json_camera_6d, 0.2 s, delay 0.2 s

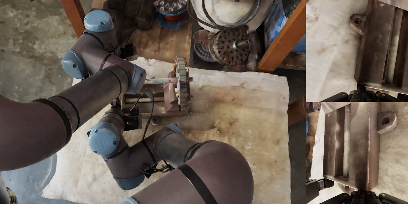R -118 32 1055, 1 -21 98, 6 98 21, 0. L -122 -51 1087, 9 56 82, 22 79 -57, 0. Camera 1010, 0 -39 -92
{"right": {"position": [-0.118, 0.032, 1.055], "rotation": [0.998, -0.056, -0.026, 0.060, 0.977, 0.206], "gripper": 0.000}, "left": {"position": [-0.122, -0.051, 1.087], "rotation": [0.971, -0.233, 0.050, 0.220, 0.794, -0.567], "gripper": 0.000}}

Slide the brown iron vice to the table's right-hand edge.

{"right": {"position": [-0.083, 0.026, 1.056], "rotation": [0.998, -0.040, -0.043, 0.048, 0.976, 0.212], "gripper": 0.000}, "left": {"position": [-0.086, -0.057, 1.089], "rotation": [0.975, -0.221, 0.037, 0.202, 0.795, -0.571], "gripper": 0.000}}
